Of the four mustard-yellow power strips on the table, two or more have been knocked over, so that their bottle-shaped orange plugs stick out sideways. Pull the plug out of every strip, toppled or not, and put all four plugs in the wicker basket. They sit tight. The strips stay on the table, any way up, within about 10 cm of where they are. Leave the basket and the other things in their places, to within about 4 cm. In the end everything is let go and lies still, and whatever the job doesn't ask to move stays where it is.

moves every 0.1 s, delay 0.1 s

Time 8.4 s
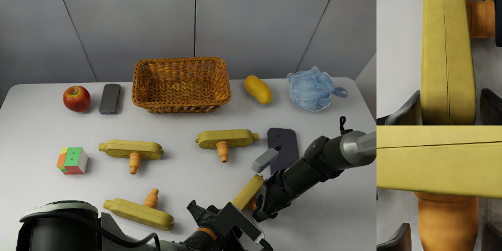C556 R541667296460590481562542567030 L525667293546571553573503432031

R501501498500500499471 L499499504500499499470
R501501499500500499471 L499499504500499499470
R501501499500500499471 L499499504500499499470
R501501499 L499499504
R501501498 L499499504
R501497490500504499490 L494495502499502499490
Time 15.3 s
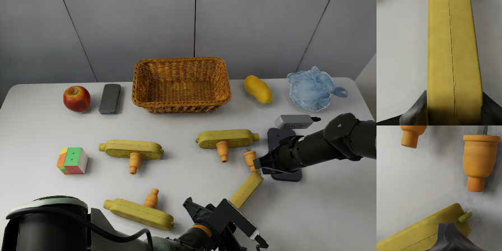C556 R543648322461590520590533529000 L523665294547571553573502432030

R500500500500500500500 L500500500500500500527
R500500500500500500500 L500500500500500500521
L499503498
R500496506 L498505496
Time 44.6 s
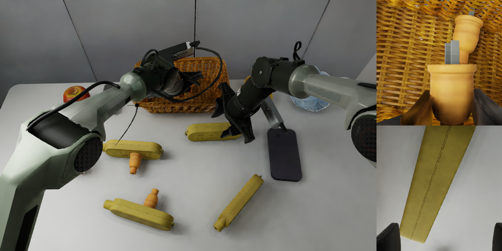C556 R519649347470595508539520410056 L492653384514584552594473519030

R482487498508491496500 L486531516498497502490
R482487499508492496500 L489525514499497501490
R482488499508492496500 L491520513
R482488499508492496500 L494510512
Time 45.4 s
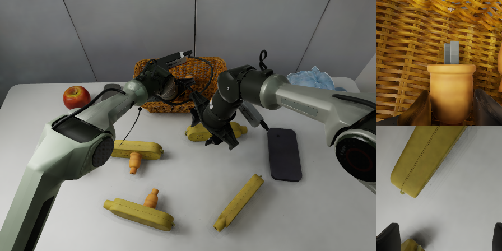C556 R506647341478597514562525426056 L488664390511585551594474523046

R480492500508492496500 L497501501
R480494500508492496500 L495496501499498499500
R480495500507492496500 L493491500499496498500
R480497499507492497500 L488480496497493495500
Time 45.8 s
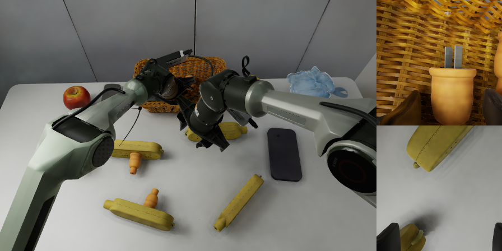C556 R499646338481596519571527435056 L488664390512585551593473524047

R481498499507492497500 L484469493495490493500
R480497499507492497500 L480462489494488491500
R480497499507492497500 L479461486493487491500
R480497499508492497500 L477465482492487491500
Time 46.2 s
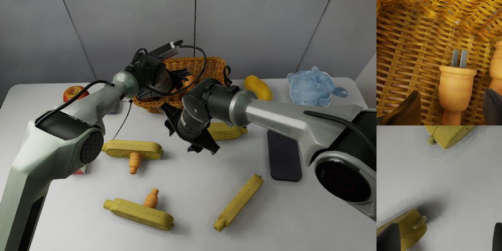C556 R494647336483596522578527444056 L483654387514587548588467535047

R480498499508492497500 L476468479491487491500
R479498499508492498500 L474472476491487491505
R479498499507493498500 L473474474490487491505
R479497499507493498500 L472478472489487491506
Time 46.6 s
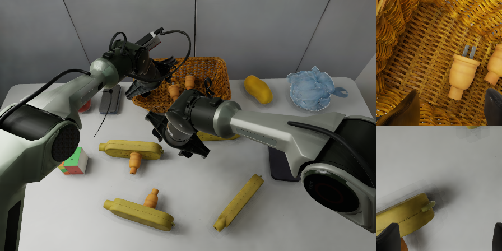C556 R487648333484595527585527454056 L476644381516589542578462550051

R479497499508493498500 L472481470489487492500
R479497499508492498500 L471487468488486492500
R479497499508492498500 L472492466487486492500
R479497498508492498500 L472498465485486492500
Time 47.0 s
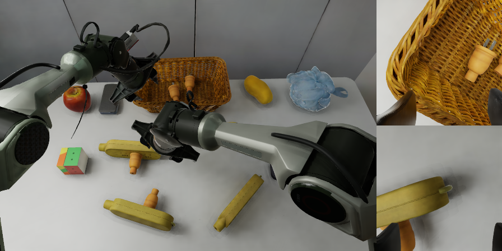C556 R481649331484593532589527464056 L467639371519592534566462565055

R479497498508493499500 L472502464484486492500
R478497498508493499500 L473508464484485493500
R478497498507493499500 L475511464483485493500
R479497497507493499500 L477515465482484493500
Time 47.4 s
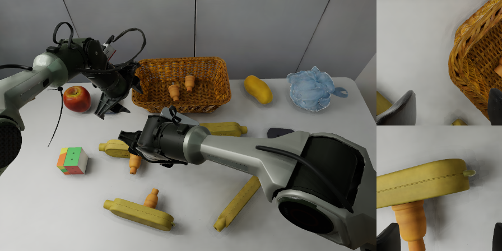C556 R474650328483591537593527475056 L459641360522595522550469581055

R480496497507493500500 L478516466482484492500
R481496497507493500500 L478516467482484492500
R483495498507494500500 L480515468483485493500
R488494501505496501500 L487509476488490495500
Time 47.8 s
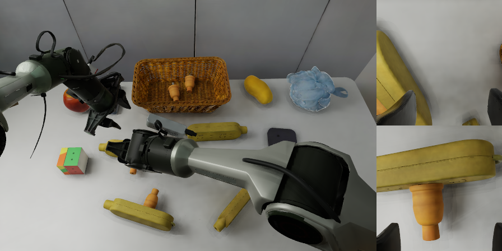C556 R469650325482589541595526486056 L452647351527596510532482593055

R491494502504498501500 L488506478489491495500
R493493503504498501500 L489503480490491495500
R493494502503499501500 L489503480490490495500
R494494502503499501500 L492502483492493496500
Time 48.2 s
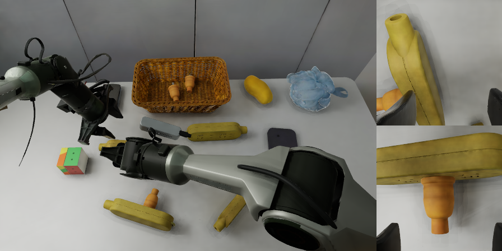C556 R467650324480588543596526490056 L448650346531595503522490597055

R495494503 L493499485493494497500
R496494504 L494497486494495497500
R497494504 L494496486495494497500
R497494504 L494497486495495497500
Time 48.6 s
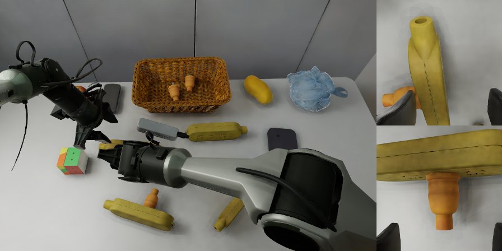C556 R466650323480588544596526491056 L446650343534594501515494599055

R498494504502500501500 L495497488496496498500
R498494504 L496496489496496498500
R498494504 L496495488496496498500
R498495504 L497496490496497498500
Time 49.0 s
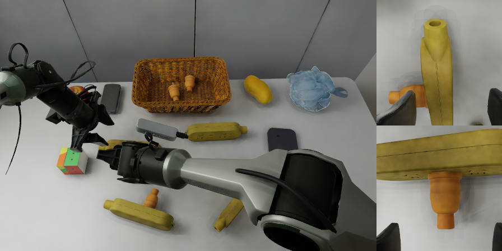C556 R465650323480588544596526492056 L444649341535594500511496599055

R499495505 L498497492497498498500
R499495505 L500498493497499499500
R499495505 L500498493
R499495505 L500498493
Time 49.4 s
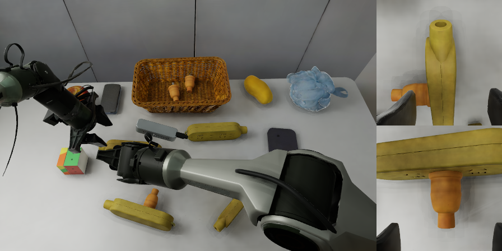C556 R465650323480588544596526492056 L444649341536593500509496600055

R499495505 L500498493
R499495505 L500498494
R499495504 L500498494
R499496504 L500498495
R500497503 L500498496
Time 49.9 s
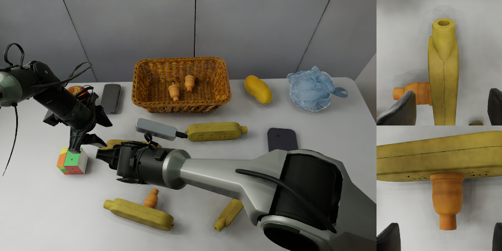C556 R465649323480587545596527492056 L444649340536593499509497600055

R500497503 L500498496
R500497503 L500499497
R500498503 L500500498
R501498503 L499500498
